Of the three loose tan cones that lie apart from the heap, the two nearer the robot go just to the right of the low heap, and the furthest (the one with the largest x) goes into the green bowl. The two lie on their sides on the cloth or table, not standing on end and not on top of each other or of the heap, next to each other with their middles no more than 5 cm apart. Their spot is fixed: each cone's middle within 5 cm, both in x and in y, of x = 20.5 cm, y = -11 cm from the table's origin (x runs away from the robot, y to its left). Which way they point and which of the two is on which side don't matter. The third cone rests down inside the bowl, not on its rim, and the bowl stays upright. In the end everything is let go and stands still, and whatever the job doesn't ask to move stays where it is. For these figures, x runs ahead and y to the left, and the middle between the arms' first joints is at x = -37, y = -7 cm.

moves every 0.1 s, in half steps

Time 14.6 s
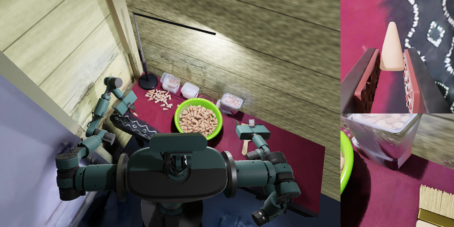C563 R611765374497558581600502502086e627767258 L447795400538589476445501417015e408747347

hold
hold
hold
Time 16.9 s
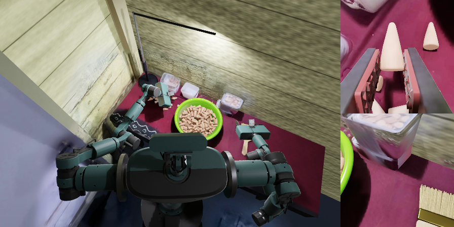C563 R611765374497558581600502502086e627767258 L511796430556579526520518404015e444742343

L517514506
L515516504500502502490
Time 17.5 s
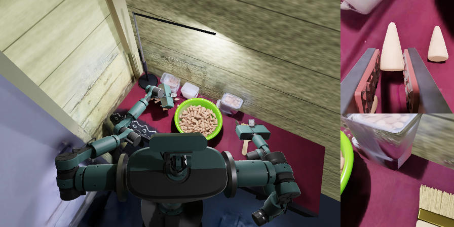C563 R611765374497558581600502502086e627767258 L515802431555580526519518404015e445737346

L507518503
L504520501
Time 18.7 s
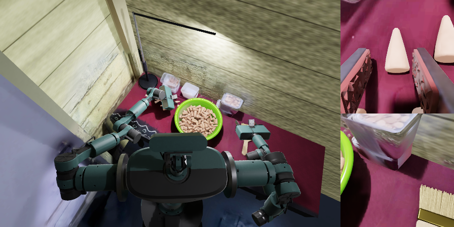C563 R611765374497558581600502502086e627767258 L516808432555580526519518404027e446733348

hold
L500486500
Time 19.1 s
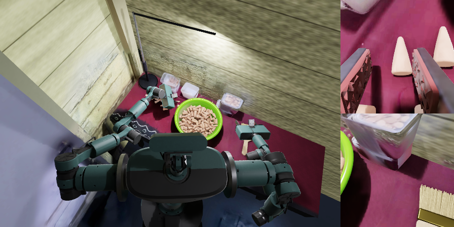C563 R611765374497558581600502502086e627767258 L516803432556579526519519404027e446736347

L477452495
L469450492500500500515
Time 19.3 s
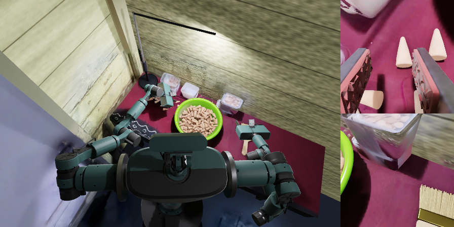C563 R611765374497558581600502502086e627767258 L513797431556579526519518404032e445739345

L464450491500500500515
L479474493500500500505
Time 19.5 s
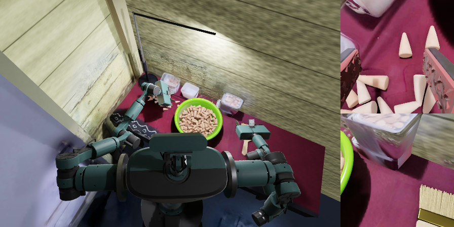C563 R611765374497558581600502502086e627767258 L510792431556579526519519404042e444742343

L495496497
hold
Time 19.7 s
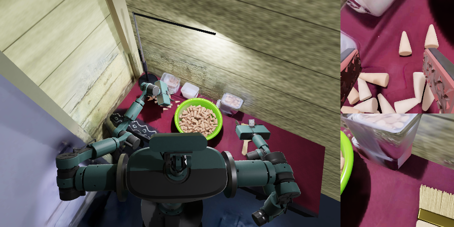C563 R611765374497558581600502502086e627767258 L510792430556579526519519404042e444743343

hold
hold
L495512480492506511500e498484514
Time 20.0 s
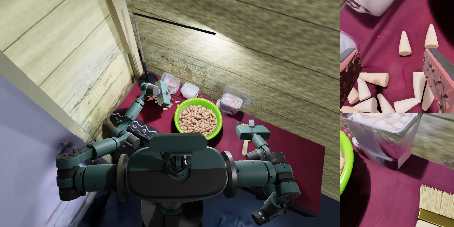C563 R611765374497558581600502502086e627767258 L509793429554580525518518403042e444742344

L469534438471516540500e493454539
L420540418461516566500e490430556
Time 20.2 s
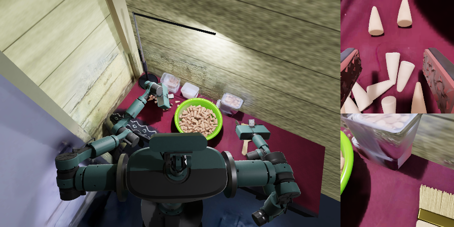C563 R611765374497558581600502502086e627767258 L505798421540591511510507401042e443737347

L405520445472510561500e492442544
L447502481490504528500e496474517
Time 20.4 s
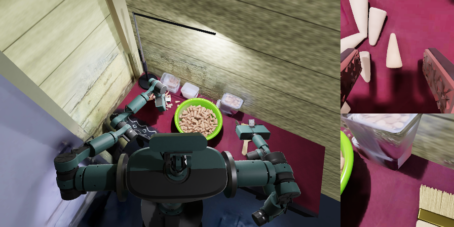C563 R611765374497558581600502502086e627767258 L496800417523597502506501400042e442731351

L488498498
hold
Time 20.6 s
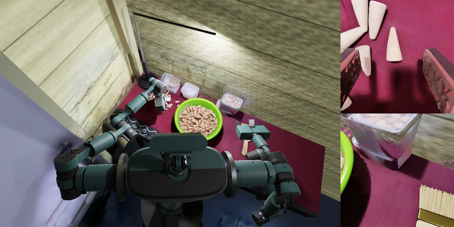C563 R611765374497558581600502502086e627767258 L496799417522598502506501400042e442731352

hold
hold
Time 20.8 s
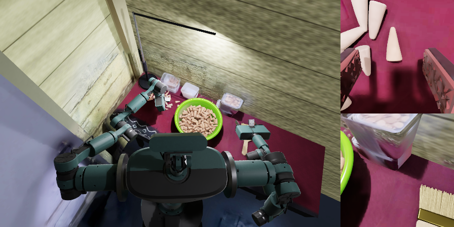C563 R611765374497558581600502502086e627767258 L496799417522598502506501400042e442731352

L498510500500498500483
L496518501502498500483
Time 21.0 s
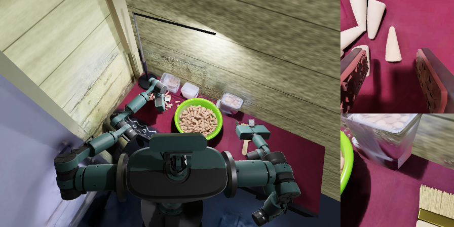C563 R611765374497558581600502502086e627767258 L496800416522598502506501400033e442731352

L496522499500500500492
L498524498
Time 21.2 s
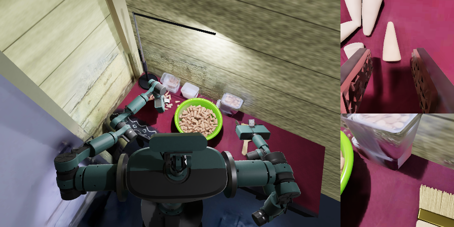C563 R611765374497558581600502502086e627767258 L494804416521598502507500400026e442732351

L498522500
L498520500
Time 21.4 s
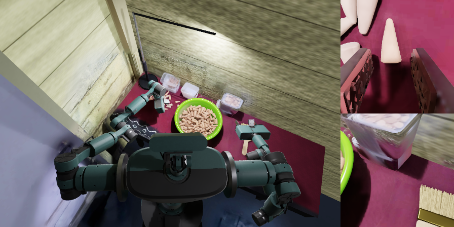C563 R611765374497558581600502502086e627767258 L494806416521598502507500400026e442732351

L498522500
L500522500
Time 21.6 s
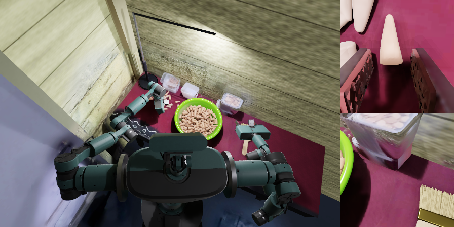C563 R611765374497558581600502502086e627767258 L494808416521598502507500400026e442732351

L500516500
L502510500
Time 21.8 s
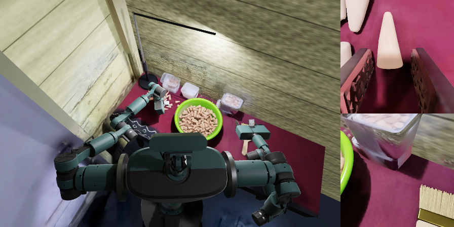C563 R611765374497558581600502502086e627767258 L494809416521598502507500400026e442732351

L500504502502500500483
L500502502502500500483
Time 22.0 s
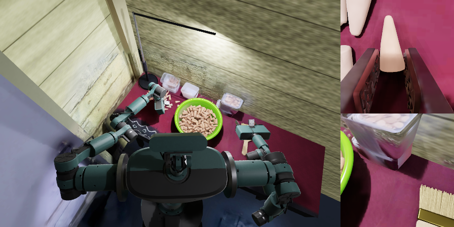C563 R611765374497558581600502502086e627767258 L495809416522598502507501400015e442732351

L500502500500500500493
L500500500500500500495
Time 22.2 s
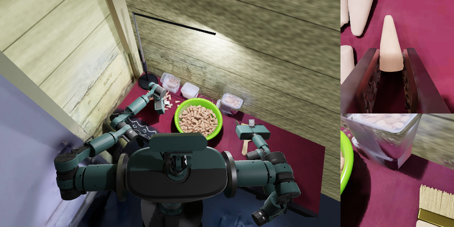C563 R611765374497558581600502502086e627767258 L495809416522598502507501400014e442732351

L500500500500500500495
L500502498500500500495
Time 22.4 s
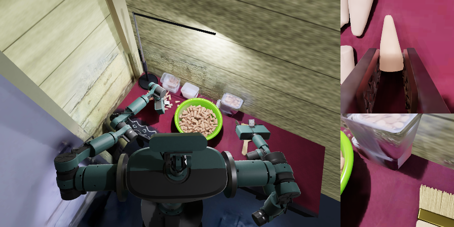C563 R611765374497558581600502502086e627767258 L495809416522598502507501400014e442732351

L500486500500500500504
L500474500
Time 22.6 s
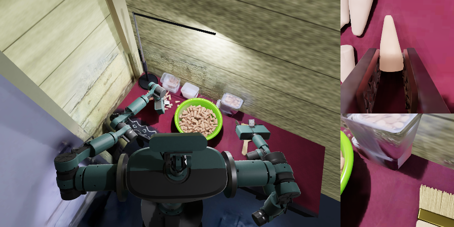C563 R611765374497558581600502502086e627767258 L495808416522598502506501400014e442733351

L512440496
L521414491
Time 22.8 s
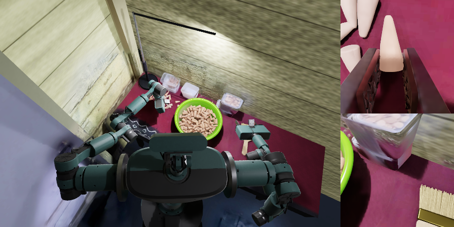C563 R611765374497558581600502502086e627767258 L495804416522598502507500400014e442733351

L530404486
L534404485
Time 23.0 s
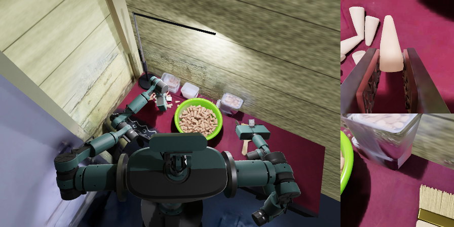C563 R611765374497558581600502502086e627767258 L498794414522598502507500400014e443732351

L523444491
L508484499
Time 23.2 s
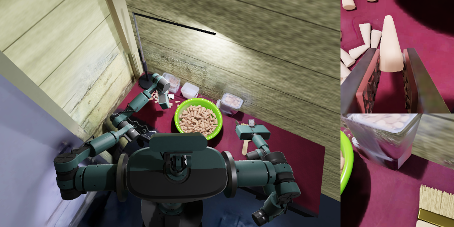C563 R611765374497558581600502502086e627767258 L501786413522598503506502400014e445729351

hold
hold
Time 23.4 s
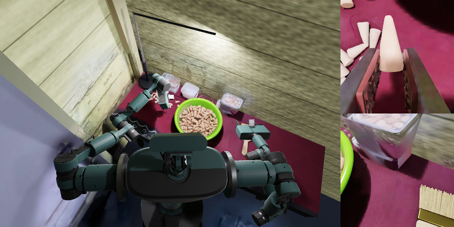C563 R611765374497558581600502502086e627767258 L501786413522598502506501400014e445729351

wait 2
L512496498502498498500e500502500
L541492492505498493500e502504498
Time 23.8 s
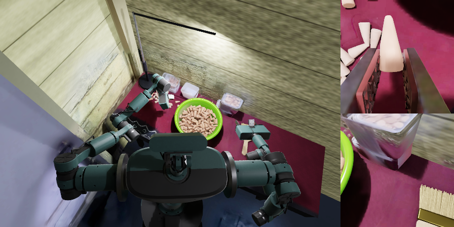C563 R611765374497558581600502502086e627767258 L503786413522597504507502400014e445729351

L578488481506500487500e504502497
L608484464506500483500e506502497
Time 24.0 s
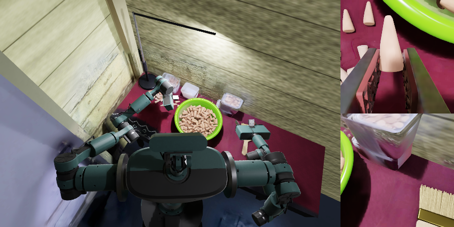C563 R611765374497558581600502502086e627767258 L512784411528596506508504400014e446730351

L623484444505500479500e508504497
L625488426501502478500e507508495
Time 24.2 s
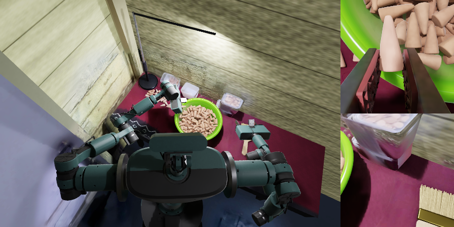C563 R611765374497558581600502502086e627767258 L526782404536593507508505400014e447730351

L609496414495504480500e507508493
L584498421494504485500e507506495
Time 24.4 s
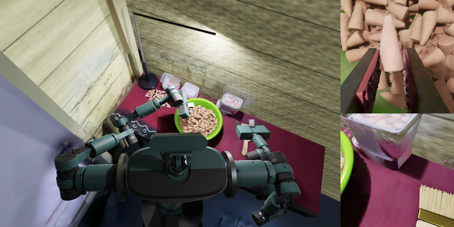C563 R611765374497558581600502502086e627767258 L537782395542591505507502400014e447731350

L551500446497504490500e504504497
L519500479e502500500
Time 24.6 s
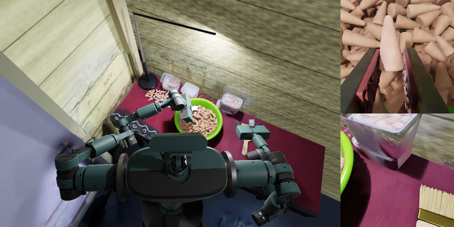C563 R611765374497558581600502502086e627767258 L541782391544590504506501400014e448731350

L504500497
hold
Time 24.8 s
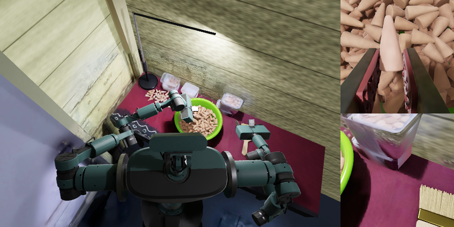C563 R611765374497558581600502502086e627767258 L541782390545589504506501400014e448731350

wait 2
L504508499
L506516499
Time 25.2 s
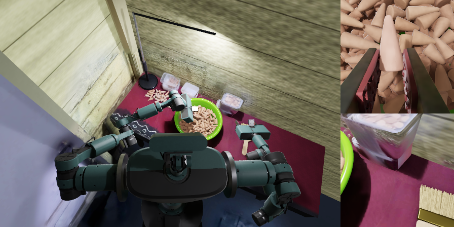C563 R611765374497558581600502502086e627767258 L542782390545589504506501400014e448731350

L506520499
L506520499e527518474
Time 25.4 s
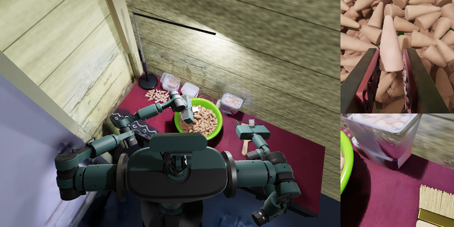C563 R611765374497558581600502502086e627767258 L542784390545589504506501400014e449732348

L506520499498500502500e532520469
L507522495
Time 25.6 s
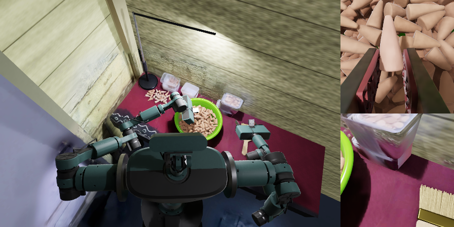C563 R611765374497558581600502502086e627767258 L543787390544590503506500400014e452734345

L506520497
L504520499
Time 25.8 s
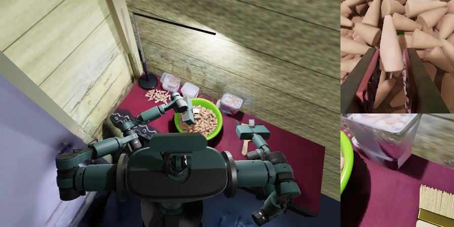C563 R611765374497558581600502502086e627767258 L543788390544590503506500400014e453734345

L502520500
L502520500e512516482
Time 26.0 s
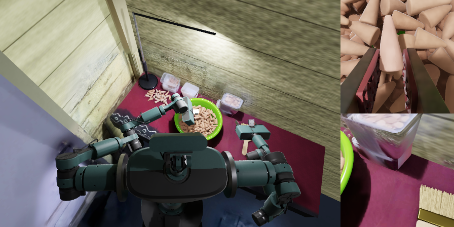C563 R611765374497558581600502502086e627767258 L544791390544590503506500400014e453735344

L500516500e513516480
L502512498
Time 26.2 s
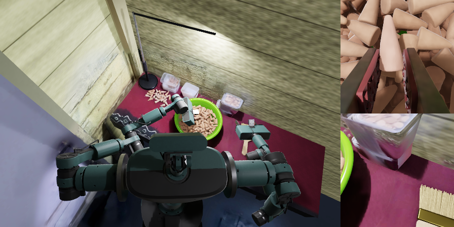C563 R611765374497558581600502502086e627767258 L544792390544590503506500400014e455736342

L500508500
hold
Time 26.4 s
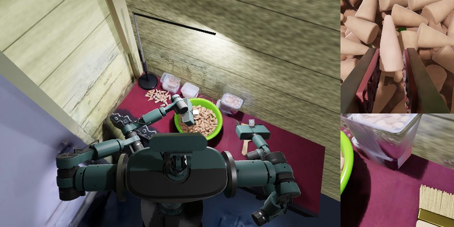C563 R611765374497558581600502502086e627767258 L544793390544590503506500400014e455736342

L500500500500500500517
L500500500500500500517
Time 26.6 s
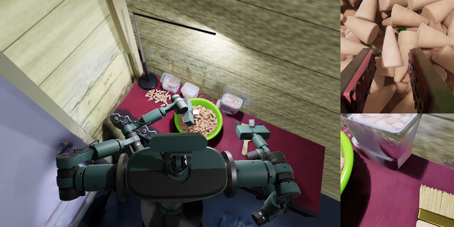C563 R611765374497558581600502502086e627767258 L544793390544590503506500400026e455736342

L500500500500500500508
hold
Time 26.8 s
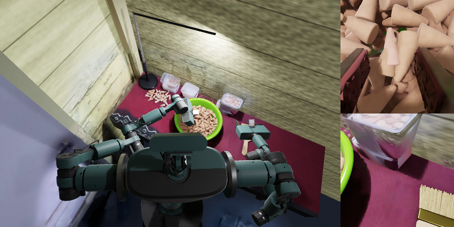C563 R611765374497558581600502502086e627767258 L544793390544590503506500400030e455736342

hold
hold
L500488500
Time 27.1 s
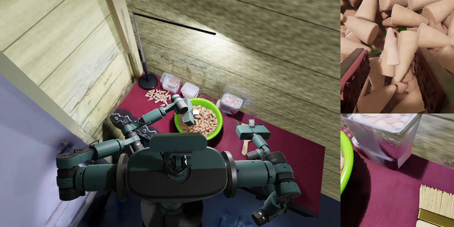C563 R611765374497558581600502502086e627767258 L544793390544590503506500400030e455736342

L500474500
L497452490
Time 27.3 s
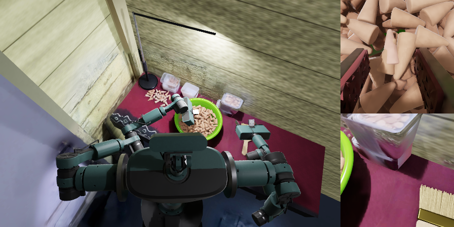C563 R611765374497558581600502502086e627767258 L543790390544590503506500400030e455736342

L493436481e501512492
L490432473500500500540e502516488
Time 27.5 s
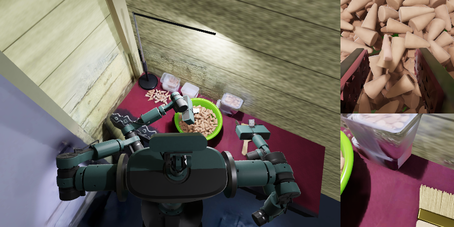C563 R611765374497558581600502502086e627767258 L543782388544590503506500400037e455737342

L489434467500498500540
L489434463500500500540
